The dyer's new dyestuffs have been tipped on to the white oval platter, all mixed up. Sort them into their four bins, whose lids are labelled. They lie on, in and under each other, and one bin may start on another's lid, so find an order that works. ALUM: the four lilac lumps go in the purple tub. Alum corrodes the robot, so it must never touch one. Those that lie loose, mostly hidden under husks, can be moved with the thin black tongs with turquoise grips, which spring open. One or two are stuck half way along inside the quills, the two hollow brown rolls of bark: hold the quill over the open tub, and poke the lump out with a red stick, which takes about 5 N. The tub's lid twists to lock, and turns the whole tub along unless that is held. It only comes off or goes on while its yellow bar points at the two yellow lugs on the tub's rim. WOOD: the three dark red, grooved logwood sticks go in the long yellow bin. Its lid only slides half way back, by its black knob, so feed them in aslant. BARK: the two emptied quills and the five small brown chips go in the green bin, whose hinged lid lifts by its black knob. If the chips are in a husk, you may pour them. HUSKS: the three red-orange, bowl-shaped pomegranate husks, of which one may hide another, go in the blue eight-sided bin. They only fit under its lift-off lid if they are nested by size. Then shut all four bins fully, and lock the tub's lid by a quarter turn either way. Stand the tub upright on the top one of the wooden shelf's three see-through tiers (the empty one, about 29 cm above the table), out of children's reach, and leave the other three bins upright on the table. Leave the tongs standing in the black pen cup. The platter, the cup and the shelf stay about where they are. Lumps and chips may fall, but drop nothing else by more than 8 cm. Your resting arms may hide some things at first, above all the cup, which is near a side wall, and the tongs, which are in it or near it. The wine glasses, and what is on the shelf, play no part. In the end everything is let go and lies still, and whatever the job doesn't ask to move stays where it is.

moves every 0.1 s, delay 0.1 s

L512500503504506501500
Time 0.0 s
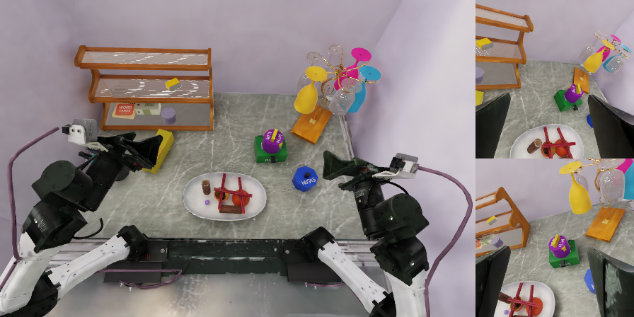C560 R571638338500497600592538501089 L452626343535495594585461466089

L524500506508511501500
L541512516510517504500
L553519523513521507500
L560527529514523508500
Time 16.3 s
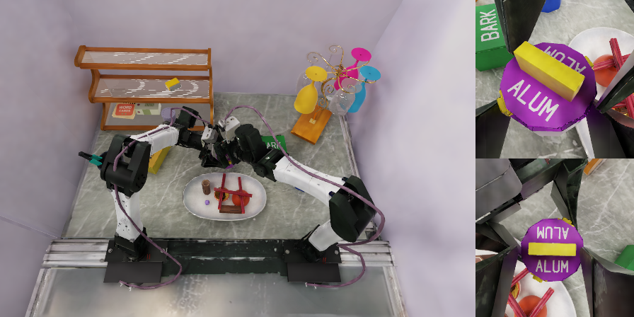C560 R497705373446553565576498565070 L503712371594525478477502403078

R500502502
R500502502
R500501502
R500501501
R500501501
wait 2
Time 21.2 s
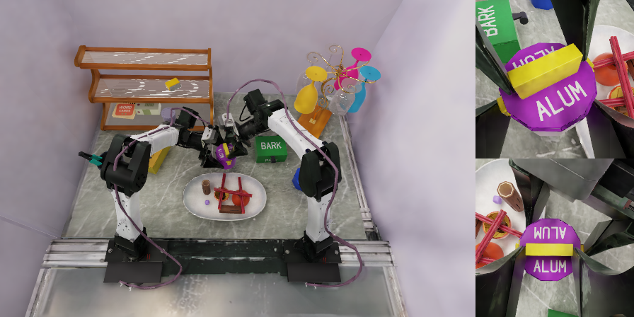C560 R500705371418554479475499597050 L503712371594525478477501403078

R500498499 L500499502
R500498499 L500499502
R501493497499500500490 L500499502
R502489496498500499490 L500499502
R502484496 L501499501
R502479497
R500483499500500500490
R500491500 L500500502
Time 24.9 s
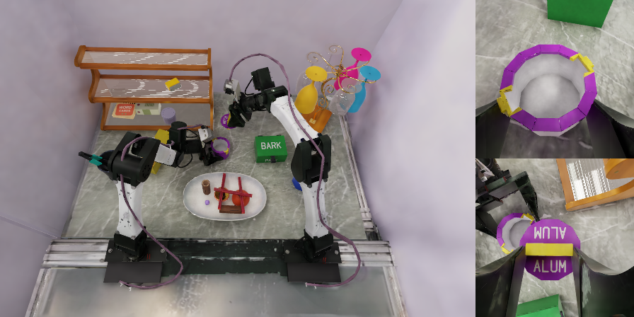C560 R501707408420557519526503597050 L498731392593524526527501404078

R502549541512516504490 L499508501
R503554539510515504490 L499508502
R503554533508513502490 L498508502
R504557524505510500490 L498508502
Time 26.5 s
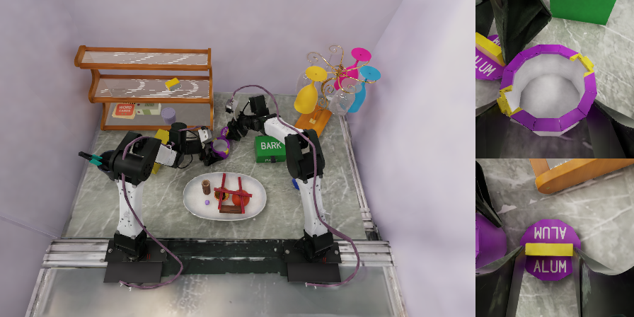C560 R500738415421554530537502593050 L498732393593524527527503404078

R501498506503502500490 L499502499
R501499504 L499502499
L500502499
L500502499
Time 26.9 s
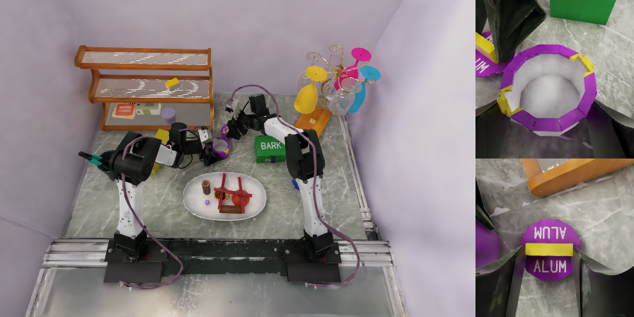C560 R501737417422553533538499592050 L498732393593524527527503404078

R501501498 L500502499
R501502497 L499502499
R501502497 L499502499
R500501497 L500502499
L500502499
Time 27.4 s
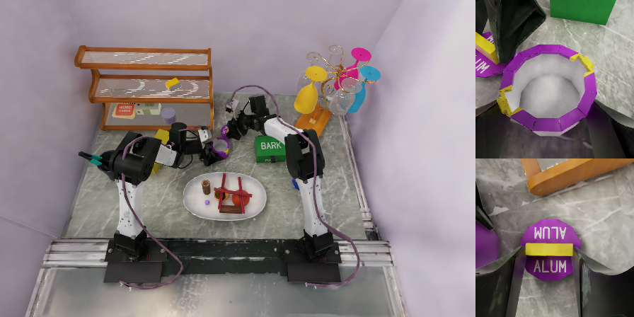C560 R501738417422553533538499592050 L498732393593524527527503404078

L500502499
L499502499
L499502499
R500498500500500500519 L500502499498500501514
R500498500500500500519 L500502499498500501512
R500498499500500500518 L500502498498500501512
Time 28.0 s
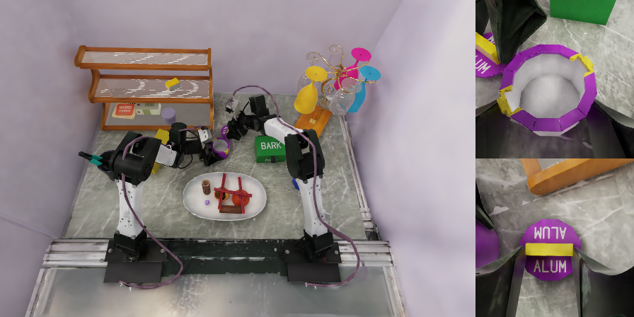C560 R501738417422553533539499592058 L498733393593525527528502404083

R500499499 L501498500
R505496495498500499500 L495493496502502499500
R510492492497500498500 L489490491501503499500
R527485486491507494500 L476484485498502500500
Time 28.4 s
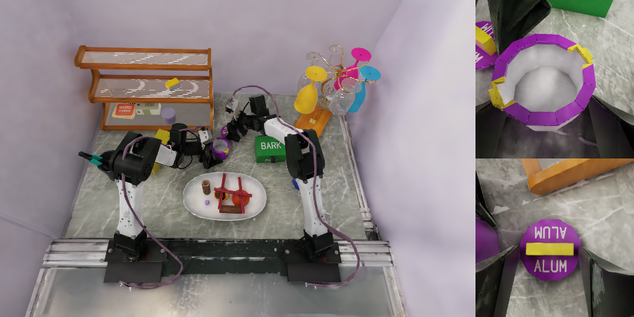C560 R501738417422554533539500592067 L497735392592528526528499404089

R543477482487515490500 L466478480495501501500
R562470466479531483500 L448475478489491507500
R573466453472544477500 L437474478486483513500
R574469435468551472500 L426472469481474519500
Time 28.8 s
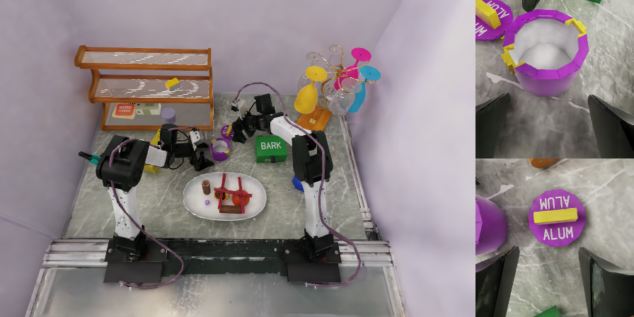C560 R511733410433565536552507585067 L486731387589534529533493406089

R572474425466554470500 L419475463478469524500
R575486420465555469468 L415479456475465525500
R577495417464556469468 L413482453472462524500
R578501427467553471477 L412483456474461523460
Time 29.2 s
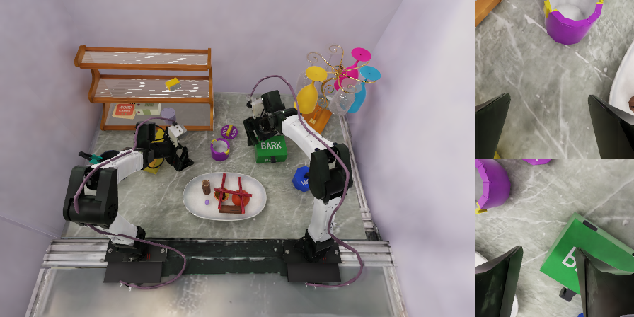C560 R528720393468587539587510548048 L464719381569555547561491421089

R577502437470551473500 L411479460476460523460
R557504455478536480500 L413477468480461522460
R540505471485523486500 L416475473484462521486
R517502486493509493500 L441485484490474514490
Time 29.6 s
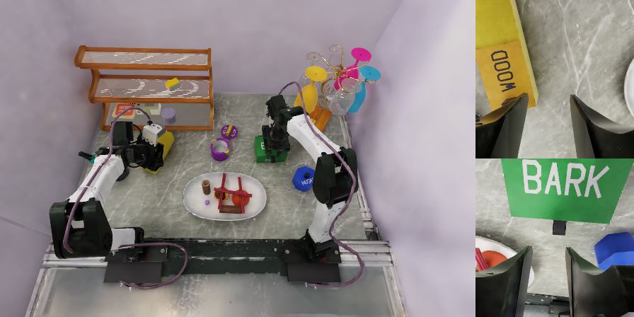C560 R543721378499598521600499507036 L438714372535578553587495450043

R501501495498499498500 L466492494495485507500
R499501497499497498500 L486494502500493502500
R500501497499498498500 L493491507503496500500
R501501497498498498500 L495490509503497500500
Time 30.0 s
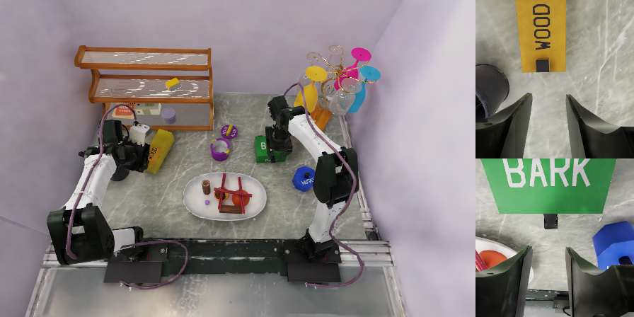C560 R545721377502598519600498502036 L428714368520584550593500463037

R501501497498498498500 L495490509504497500500
R502501497498498498500 L496490509504497500500
R502501497498498498500 L496490509504497500500
R502501497498498498500 L496490509504497500500
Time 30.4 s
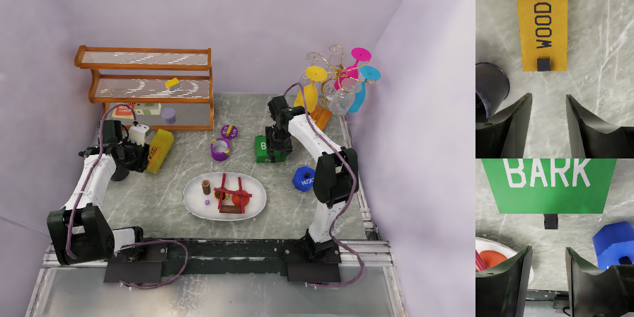C560 R545721377502598519600498502036 L427714368519585550593500464037

R502501497498498498500 L497491508504498500500
R502501498 L498495506
R502501499 L500498504
L500498503
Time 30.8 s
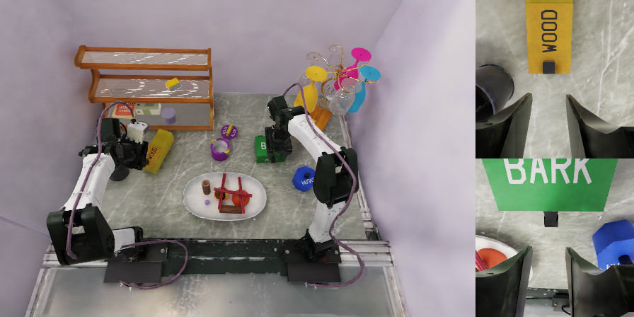C560 R545721376502598517600497504036 L426712370518583552594501466037

L500499502
hold
hold
hold
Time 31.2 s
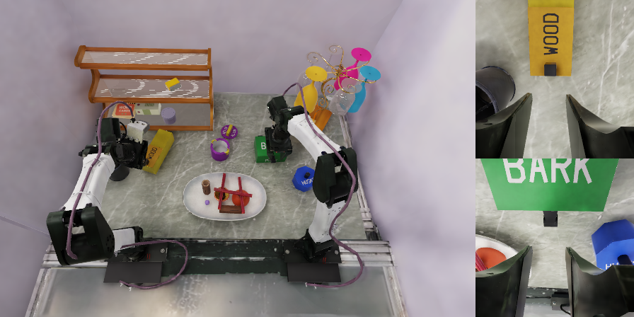C560 R545721376502599517600497504036 L426712371518583553594501466037

hold
hold
R499509505502500500500 L501508507501499500500
R497519509504500501500 L501516515503498500500
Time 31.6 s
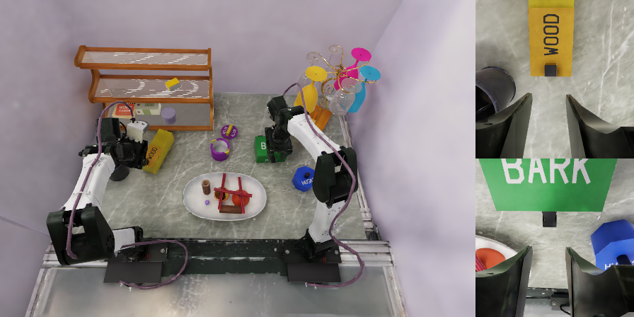C560 R545721376503599517600496504036 L426712371518583553594502466037

R498532509503500501500 L503527518502497500500
R499542506502499500500 L506539515
R500540503500499500500 L507540507496499500500
R501533502500500500500 L507534503496500500500
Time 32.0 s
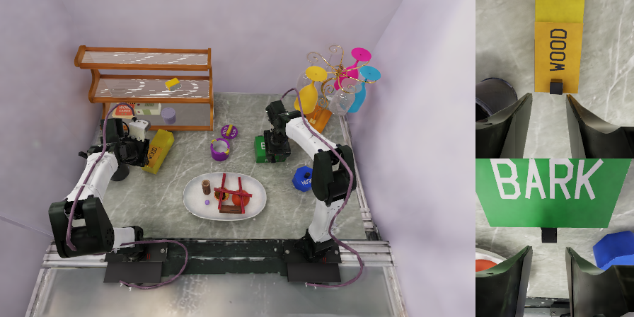C560 R545729377503598517600496505036 L426717376516581556595502469037

R500516502 L504520500
R500505501 L503512497498502499500
L503509495498502499500
L504509494497502499500
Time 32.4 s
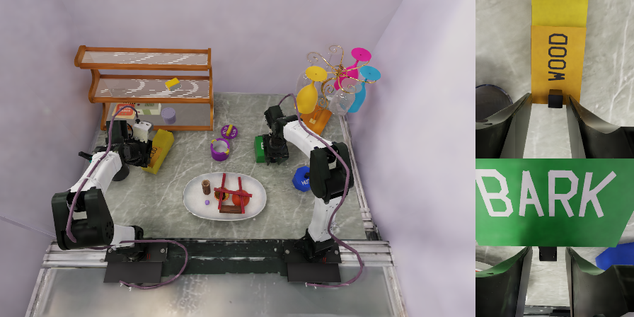C560 R545734377503599517600496505036 L426721378516582556595503469037

L505509494497502499500
L505509494497502499500
L505509494497502499500
L505509494497502499500
R500498501 L504509494497502499500
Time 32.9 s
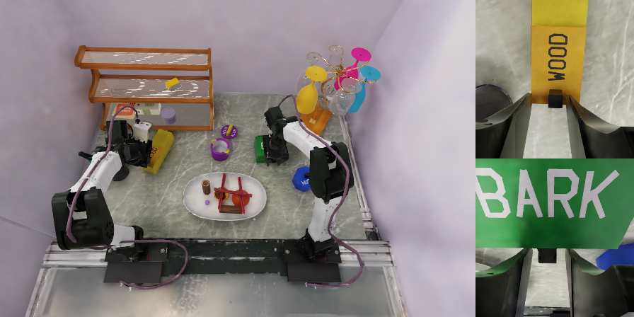C560 R545735377503599516600496505036 L426721378516582556595503469037

R499497502 L504508494497502499500
R499496501 L503506496
R499496500 L503503498
R500497500 L502501499
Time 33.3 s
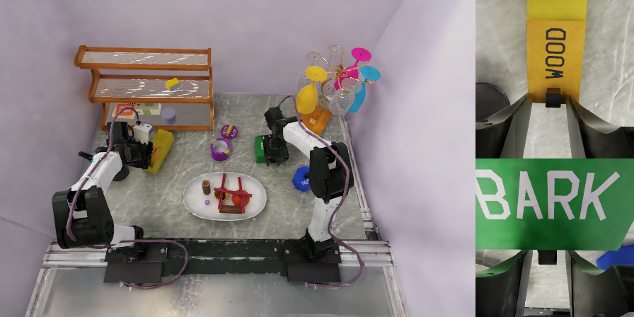C560 R545735377503598517600496505036 L427723377516583554595501469037

R500497500 L502500499
L501500499
hold
hold
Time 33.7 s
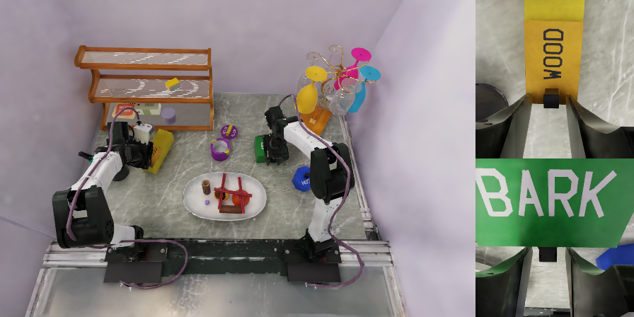C560 R545735377503598518600496505036 L427723377517583554595501468037

hold
R500500500499500500464 L500500499500500500463
R500500499499500500464 L500500499500500500463
R500500499499500500477 L500500499500500500476
